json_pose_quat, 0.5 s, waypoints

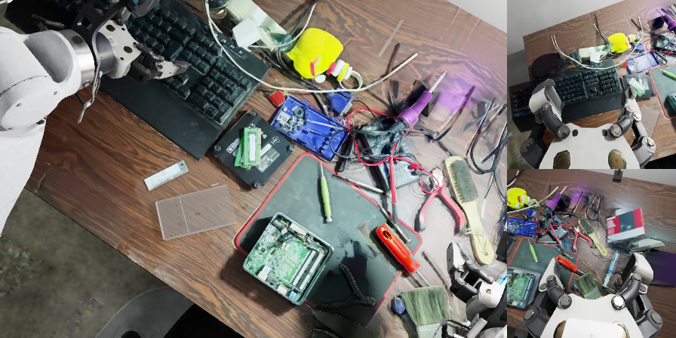R 445 -236 166, 77 16 -61, 22 -98 2, 117. L 463 340 198, 78 -20 -59, -30 -95 -8, 111. Camera 221 20 894, 20 13 -97, 54 -84 0
{"right": {"position": [0.445, -0.236, 0.166], "rotation": [0.037, -0.892, -0.103, -0.439], "gripper": 0.117}, "left": {"position": [0.463, 0.340, 0.198], "rotation": [0.034, 0.878, -0.156, 0.451], "gripper": 0.111}}

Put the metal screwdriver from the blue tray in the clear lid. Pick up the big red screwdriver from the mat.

{"right": {"position": [0.434, -0.228, 0.144], "rotation": [0.040, -0.889, -0.214, -0.403], "gripper": 0.099}, "left": {"position": [0.474, 0.288, 0.169], "rotation": [0.012, 0.874, -0.256, 0.412], "gripper": 0.087}}
